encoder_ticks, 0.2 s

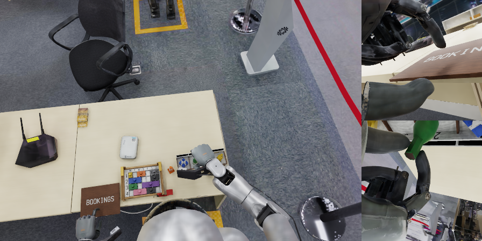R joints -31 -14 51 -80 59 17 17, 441 -86 120, 8 -3 -100, 74 67 4, 10, tips -36 153 33, -10 161 82, -19 120 31, -40 123 35, -59 115 34. L joints 25 8 14 -74 -65 34 -26, 221 388 21, 51 3 -86, -86 -5 -51, 46, tips 44 -116 94, 41 -166 121, 16 -111 61, -1 -116 67, -23 -112 66. Camera 35 -6 1305, 46 -1 -89, -6 -100 -2
1698,1886,2627,1137,2718,2238,2243,10,-36,153,33,-10,161,82,-19,120,31,-40,123,35,-59,115,34,2332,2141,2212,1204,1308,2440,1752,46,44,-116,94,41,-166,121,16,-111,61,-1,-116,67,-23,-112,66

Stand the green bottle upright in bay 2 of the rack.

1699,1886,2626,1138,2719,2237,2241,22,-38,152,33,-10,163,83,-19,120,31,-40,123,35,-59,115,34,2356,2141,2215,1143,1305,2404,1770,50,44,-117,93,41,-166,121,16,-111,61,-1,-116,67,-23,-112,66
